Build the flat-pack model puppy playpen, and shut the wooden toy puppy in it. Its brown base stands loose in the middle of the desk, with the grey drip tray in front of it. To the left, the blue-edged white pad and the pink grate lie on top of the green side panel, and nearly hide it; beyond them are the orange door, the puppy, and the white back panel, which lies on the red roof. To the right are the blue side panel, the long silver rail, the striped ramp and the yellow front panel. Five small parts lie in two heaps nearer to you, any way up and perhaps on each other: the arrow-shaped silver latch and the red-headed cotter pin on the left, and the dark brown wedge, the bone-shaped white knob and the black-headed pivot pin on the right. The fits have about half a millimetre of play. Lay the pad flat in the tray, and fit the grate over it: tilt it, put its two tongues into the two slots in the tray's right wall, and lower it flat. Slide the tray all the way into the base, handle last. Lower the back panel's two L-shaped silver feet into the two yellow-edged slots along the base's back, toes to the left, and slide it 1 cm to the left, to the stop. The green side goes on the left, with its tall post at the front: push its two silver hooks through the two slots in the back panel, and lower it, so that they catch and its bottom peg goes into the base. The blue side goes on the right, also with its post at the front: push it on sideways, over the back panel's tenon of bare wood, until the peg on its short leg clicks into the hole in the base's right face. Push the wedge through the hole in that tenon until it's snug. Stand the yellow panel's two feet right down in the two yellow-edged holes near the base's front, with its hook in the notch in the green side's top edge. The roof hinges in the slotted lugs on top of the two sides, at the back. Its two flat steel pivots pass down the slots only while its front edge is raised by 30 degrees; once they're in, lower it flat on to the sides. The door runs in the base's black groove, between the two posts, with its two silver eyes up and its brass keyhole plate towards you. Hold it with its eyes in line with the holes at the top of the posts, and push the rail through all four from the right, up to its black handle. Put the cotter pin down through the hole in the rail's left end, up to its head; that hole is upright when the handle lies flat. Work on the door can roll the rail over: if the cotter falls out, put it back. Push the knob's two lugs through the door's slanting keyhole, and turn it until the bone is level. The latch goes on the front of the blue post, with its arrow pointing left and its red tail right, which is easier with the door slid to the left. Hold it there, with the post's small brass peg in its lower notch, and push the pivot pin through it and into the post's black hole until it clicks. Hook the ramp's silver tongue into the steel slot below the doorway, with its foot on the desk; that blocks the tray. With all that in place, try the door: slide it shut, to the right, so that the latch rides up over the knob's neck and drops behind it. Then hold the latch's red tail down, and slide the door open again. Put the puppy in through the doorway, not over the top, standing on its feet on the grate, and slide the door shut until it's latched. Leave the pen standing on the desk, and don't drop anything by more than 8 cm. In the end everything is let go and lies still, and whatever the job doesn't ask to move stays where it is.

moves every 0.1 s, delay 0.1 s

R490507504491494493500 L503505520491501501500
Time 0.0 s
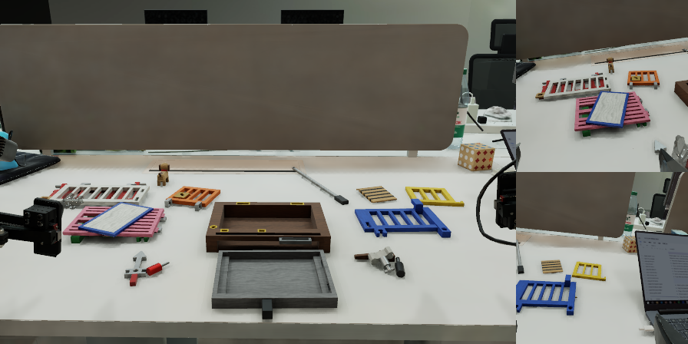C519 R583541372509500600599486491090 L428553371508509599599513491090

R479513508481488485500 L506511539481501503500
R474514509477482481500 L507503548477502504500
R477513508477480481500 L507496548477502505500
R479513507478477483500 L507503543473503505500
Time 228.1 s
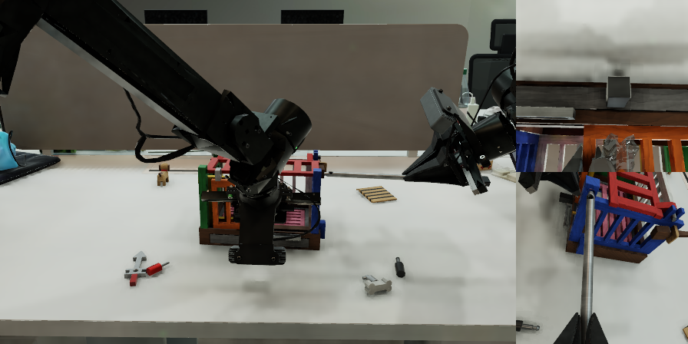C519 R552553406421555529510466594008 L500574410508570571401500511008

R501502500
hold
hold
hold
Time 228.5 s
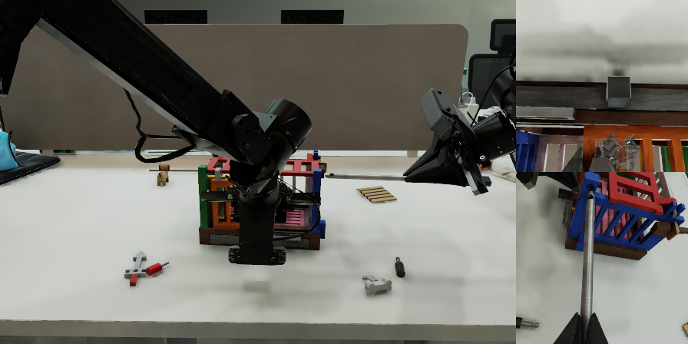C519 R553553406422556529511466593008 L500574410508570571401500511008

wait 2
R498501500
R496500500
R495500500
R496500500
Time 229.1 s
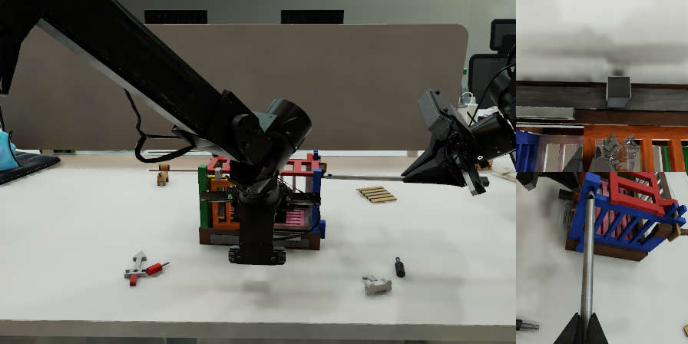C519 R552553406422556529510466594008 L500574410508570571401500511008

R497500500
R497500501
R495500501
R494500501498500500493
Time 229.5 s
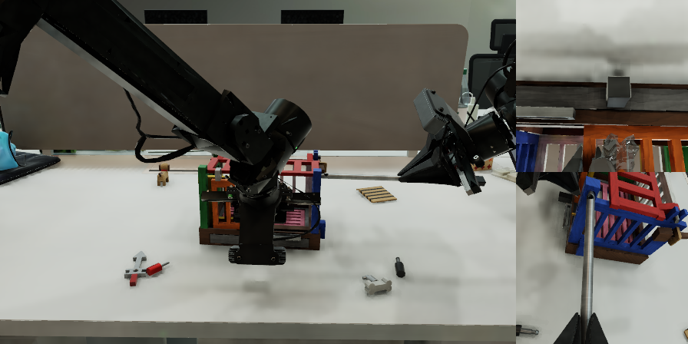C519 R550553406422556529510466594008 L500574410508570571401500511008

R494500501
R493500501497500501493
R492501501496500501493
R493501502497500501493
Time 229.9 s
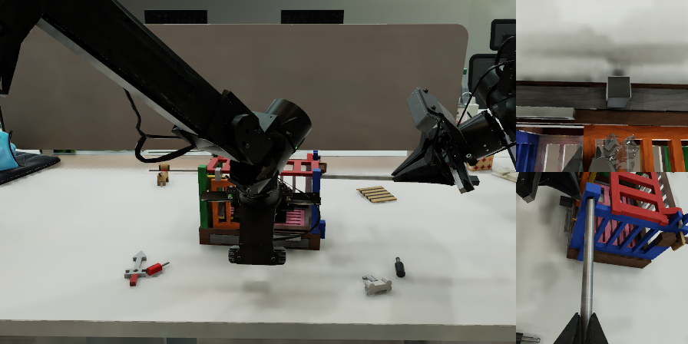C519 R548553406422557528510468594008 L500574410508570571401500511008

R493500501497500501493
R493500501497500501493
R493500502497500501493
R492500502497500501493
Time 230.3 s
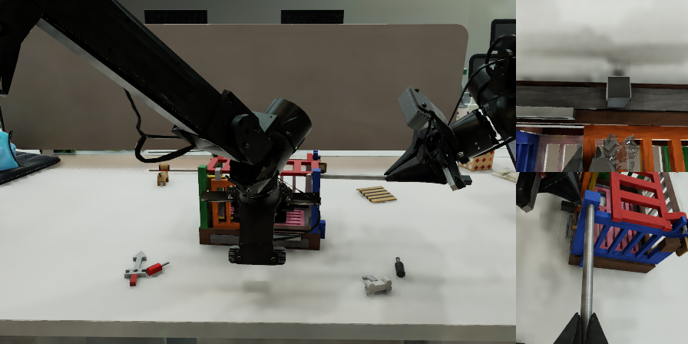C519 R546553407422557526510471595008 L500574410508570571401500511008

R492501501497500501493
R493500501497500501493
R493500502497499501493
R492500502496499501493
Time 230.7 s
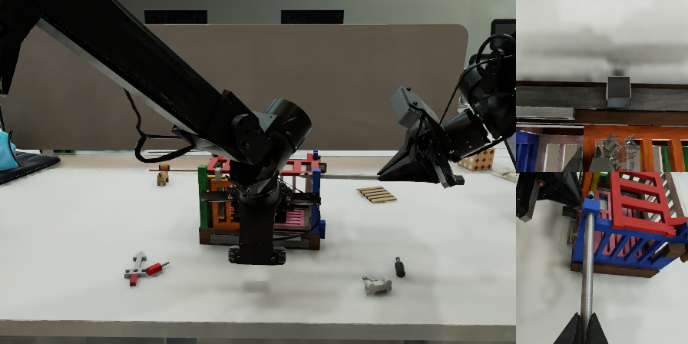C519 R543553407422558524511474596008 L500574410508570571401500511008

R492500501497500501493
R492500501497500501493
R492500501497500501493
R493500501497500501493
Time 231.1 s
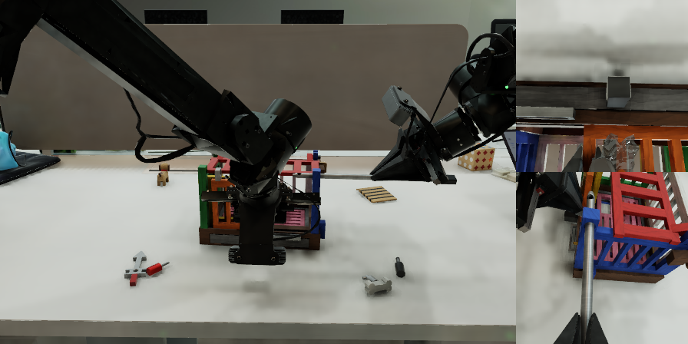C519 R540553407422559522510477597008 L500574410508570571401500511008

R492500501497500501493
R492500501497500501493
R492500501497500501493
R492500502497499501493
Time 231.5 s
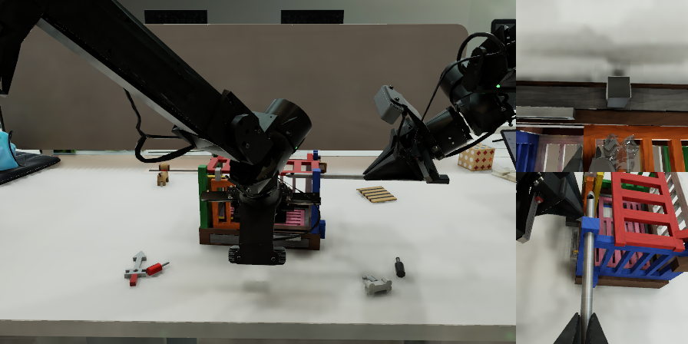C519 R538553408422559520511481597008 L500574410508570571401500511008

R491500502497499501493
R492500501497500501493
R493500501496500501493
R492500501496500501493
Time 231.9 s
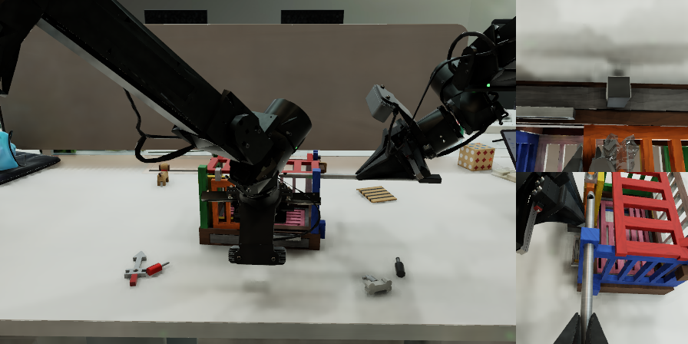C519 R535553408422560518511484598008 L500574410508570571401500511008

R492500501497500501493
R493500501497500501493
R492500501497499502493
R492500501497499502493
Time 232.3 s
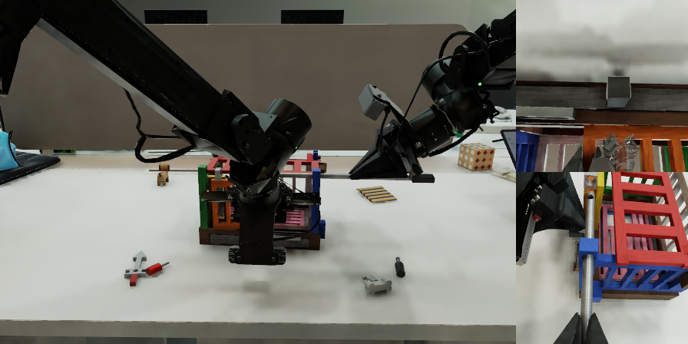C519 R532554409422560516511488599008 L500574410508570571401500511008

R492499501497500501493
R491499501496500501493
R492500501497500501493
R492500501497499502493
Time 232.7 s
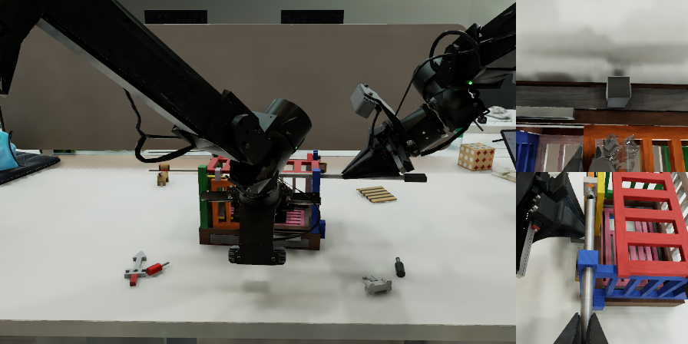C519 R529554409422560514511491599008 L500574410508570571401500511008

R492499501497499502493
R492499500497499502493
R492499500497500501493
R491499501496500501493
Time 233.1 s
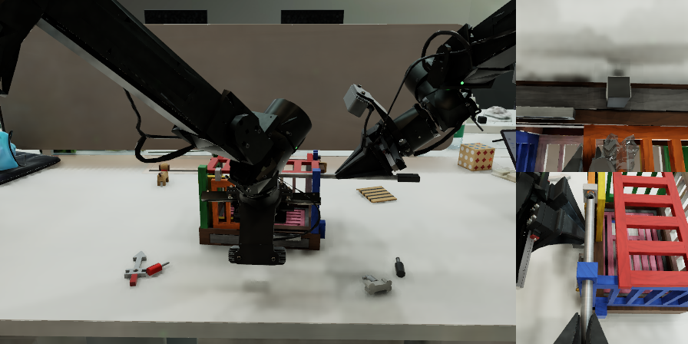C519 R527554409421560512511493599008 L500574410508570571401500511008

R491499501497500501493
R491499501497499502493
R490499501497499502493 L503499500
R491499501497499502493 L502499500
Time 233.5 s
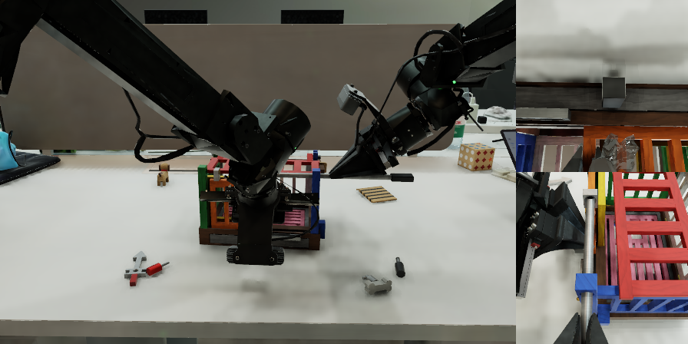C519 R525554409421561510511498599008 L499574410507570571401499510008

R495499501 L502500500
R497499500 L502500500
R498499500 L502499500
R498499500 L502500500
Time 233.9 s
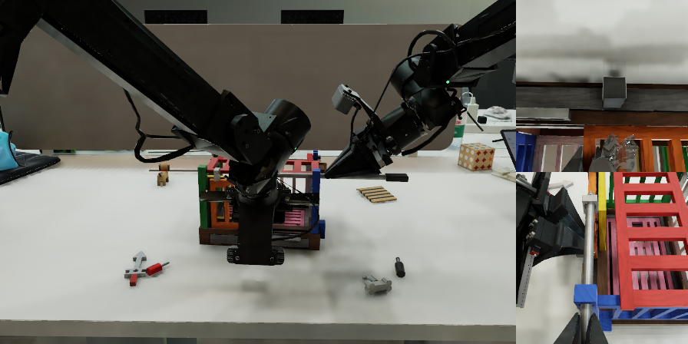C519 R523554410421561509511500599008 L499574410507570571401499511008

R498499500
R498499500
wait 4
L500500501500500500514
L500500500500500500509
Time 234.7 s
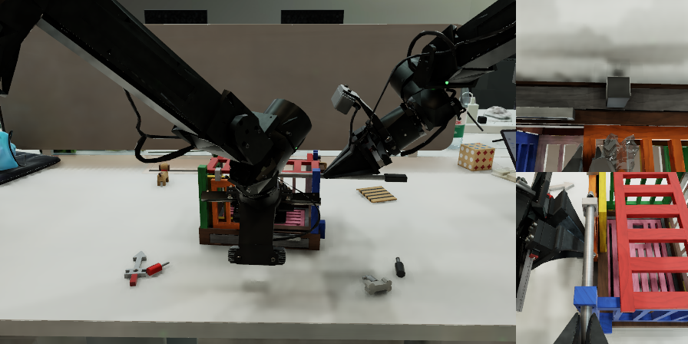C519 R523554410421560508511500599008 L500574410508570571401500511009

L499492492500500500506
L497483483
L489479477498494496500
L480481476497489492500
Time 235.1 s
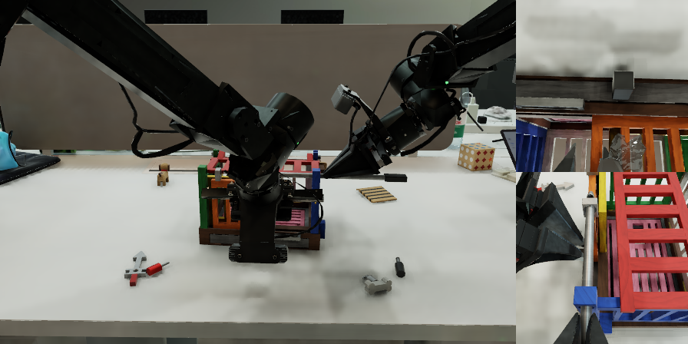C519 R523554410421560508511500599008 L500570406510570570401502512017

R500499500500500500517 L472491480493480485500
R500499500500500500517 L469497485491474479500
R505490499501500500513 L471501487490471475500
R512484499 L474501487491470475500
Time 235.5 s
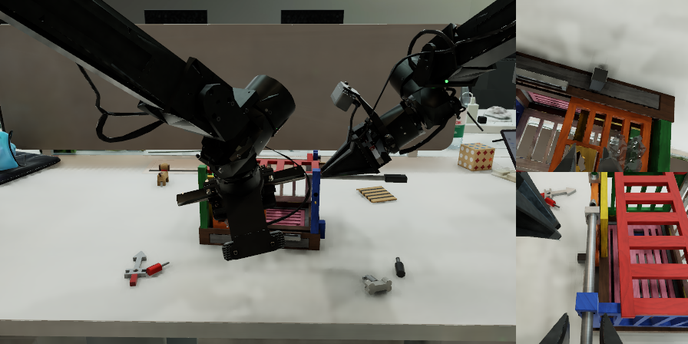C519 R522553409419559508510500600023 L491566399508574567403522487017

R528488497503501496495 L477500488491470475504
R542497495505501494495 L478500489490470475500
R549507494506501493489 L479501489490469475500
R549510492507500492491 L480501489490469475500
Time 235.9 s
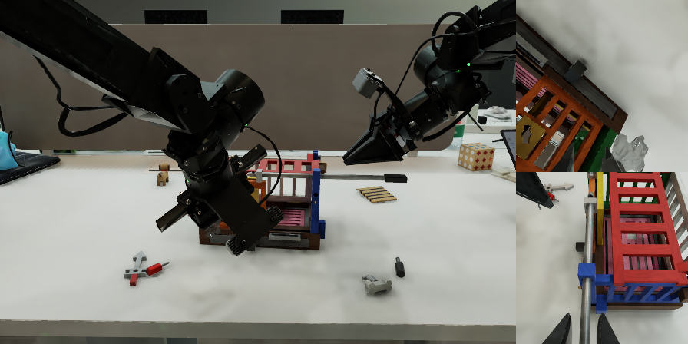C519 R532548409421560511511496599017 L483566394508578563426547451020

R548510492508500492491 L480501489490468476500
R547510492507500492495 L480501489490468476500
R539511494506500493493 L480501489490468477500
R530512494504500493500 L481501489489468477500
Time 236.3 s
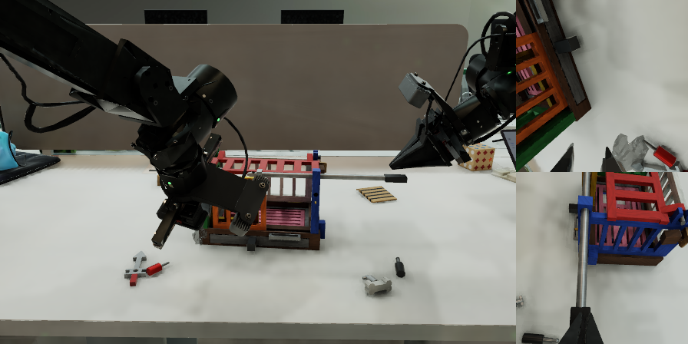C519 R549550408424562518512486598002 L476567390509581558467557425020

R518514495502499495500 L482501489489468477505
R511515496500499496500 L481502488489468478505
R507512497499500497500 L481502488489467478500
R505509498499500497500 L480501489489467478500
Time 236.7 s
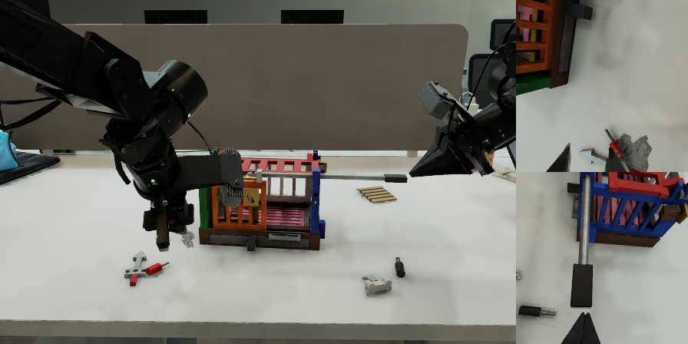C519 R555553407425563519511483598000 L469567386511585552516550415024

R504507499499500497500 L480501488489467479500
R504506499499500497500 L480501488489467479500
R504506499499501497500 L478501487489467480500
R504506498499501497500 L476502486488467480500
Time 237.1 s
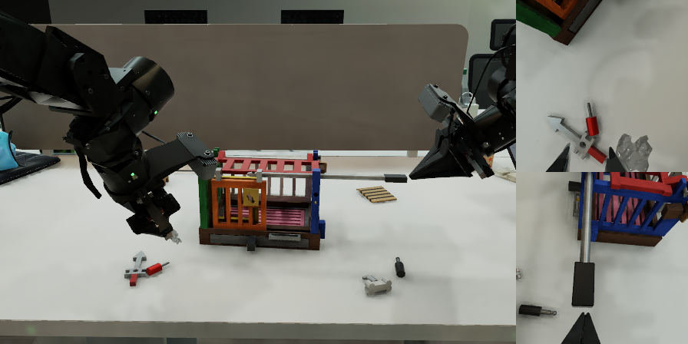C519 R555553407425564519510482598000 L462567382515587547560530426024

R503505499 L473502484488467480506
R502502499 L470502482488467480506
L481501487492479488500
L493502493495491495500
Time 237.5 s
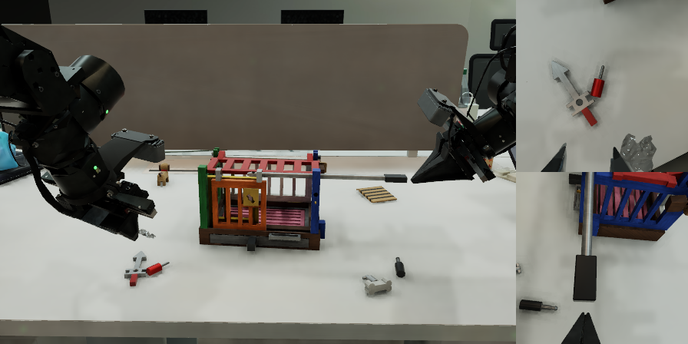C519 R555555406427565519510483598000 L454567377518588544587506451029

L500502497
L499502498
L499501499
hold
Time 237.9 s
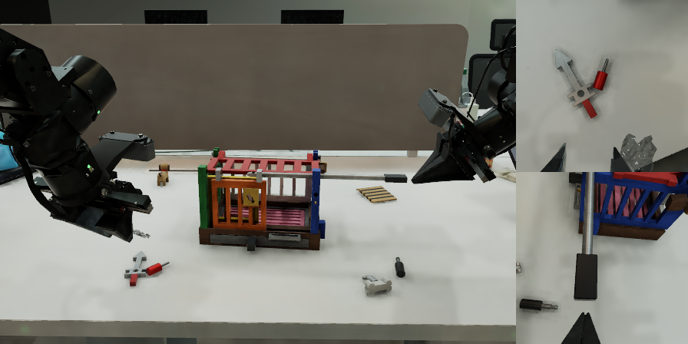C519 R555555406427565519510483598000 L453567375519589542591501458030

hold
hold
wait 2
R497499501
R494498501
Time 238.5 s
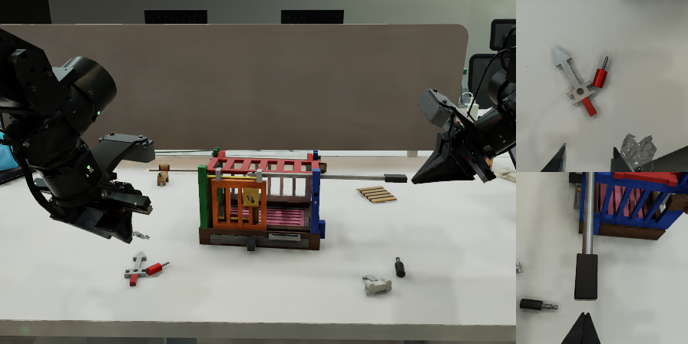C519 R555555406427565519510483598000 L453567375519589542591500458030

R493497501500500499500
R492498500
R492499501
R493500501
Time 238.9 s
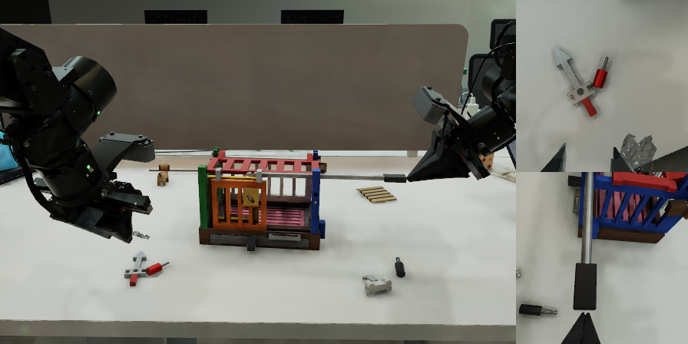C519 R553554407428566520511483598000 L453567375519589542591500458030

R492500501
R492500501
R492500501
R492500501
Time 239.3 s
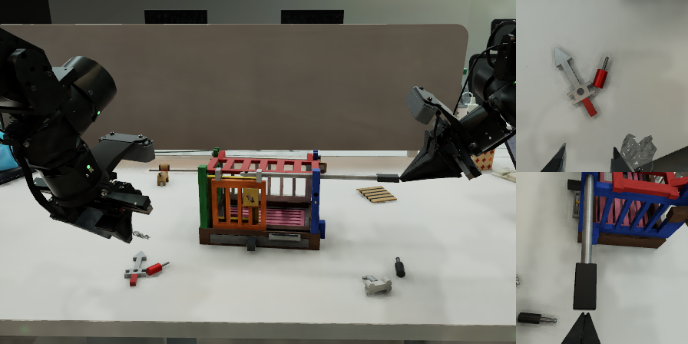C519 R551554407428566520511483598000 L453567375519589542591500458030

R491499502
R492499502
R492499502
R492500501
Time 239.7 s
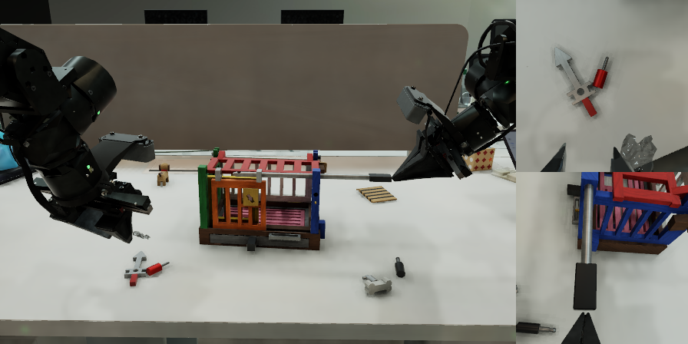C519 R548554407428566519511483598000 L453567375519589542591500458030

R492500501
R493500501
R492499502
R492499502
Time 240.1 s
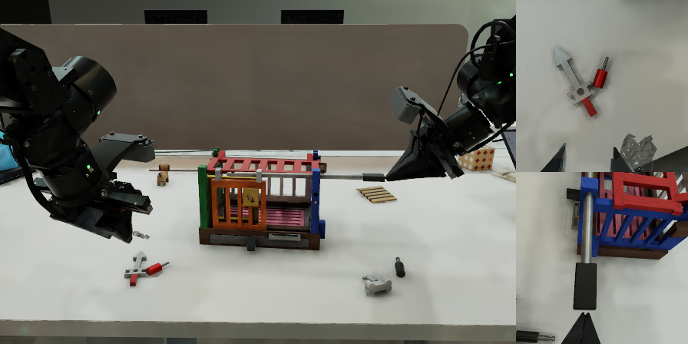C519 R546554407428566519511483598000 L453567375519589542591500458030

R492499501
R492499501
R492499501
R492500502
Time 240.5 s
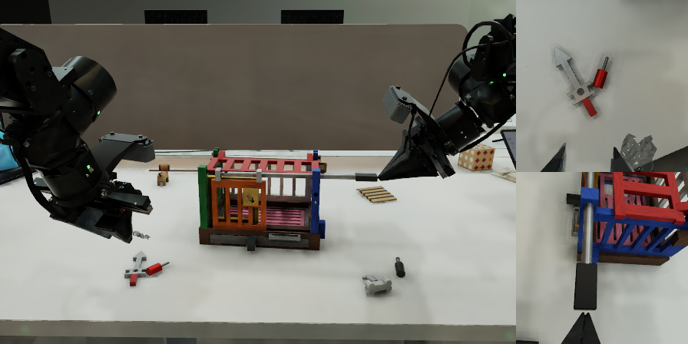C519 R543554407428566519511483598000 L453567375519589542591500458030

R492500502
R492500502
R492500502
R492499502
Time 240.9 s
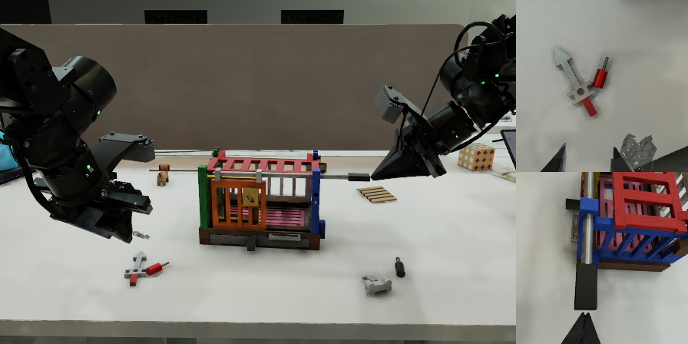C519 R540554408428566519511483598000 L453567375519589542591500458030

R492500501
R492500501
R492500502
R492499502
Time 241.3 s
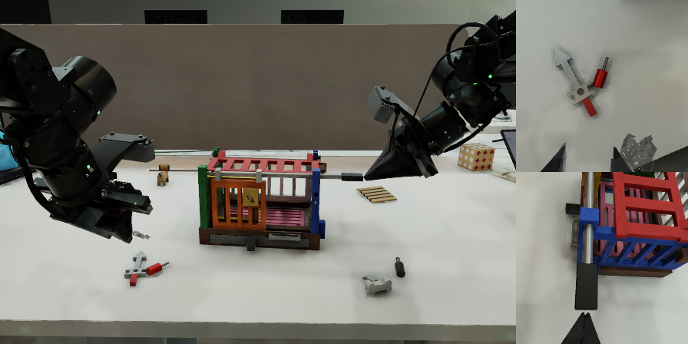C519 R538554408428567519511483598000 L453567375519589542591500458030

R492499502
R491499502
R491499502
R491499502
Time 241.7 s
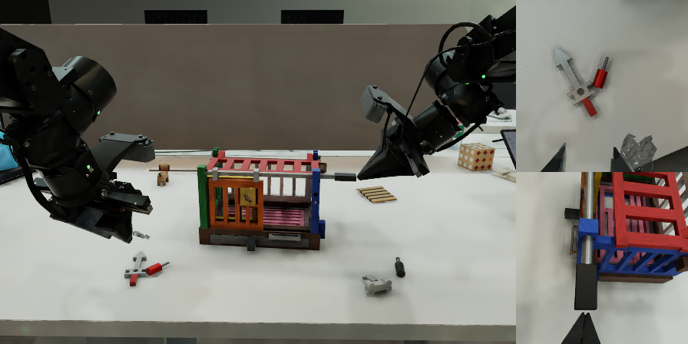C519 R535554408428567519511483598000 L453567375519589542591500458030

R491499502
R491500502
R491500502
R491500503
